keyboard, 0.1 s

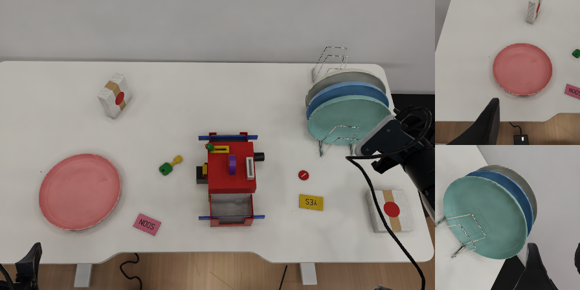R 349 575 338, 4 49 87, 51 -76 40, 37. L -316 544 85, -3 66 75, 100 2 3, 100. Camera 854, 2 90 44, 100 -2 0

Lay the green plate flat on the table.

R> d1 f8 w8 q2 l2 x1
